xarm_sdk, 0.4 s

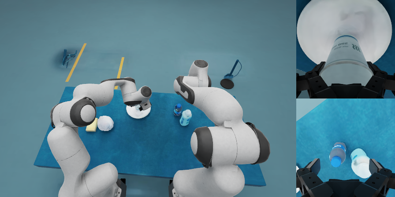R 544 -276 252, 8 -1 -100, -59 -80 -4, 85. L 600 81 86, 35 23 -91, -54 84 1, 71. Camera -84 -15 1134, 57 1 -82, 1 -100 -1
right.set_servo_cartesian([544.2, -275.5, 251.9, -177.6, -3.8, -36.5])
right.set_gripper_position(849)
left.set_servo_cartesian([600.2, 81.1, 85.6, 179.6, 24.7, -147.3])
left.set_gripper_position(706)

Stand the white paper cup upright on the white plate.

right.set_servo_cartesian([544.2, -275.4, 251.9, -177.6, -3.8, -36.5])
right.set_gripper_position(846)
left.set_servo_cartesian([603.2, 81.7, 73.3, 180.1, 25.9, -147.5])
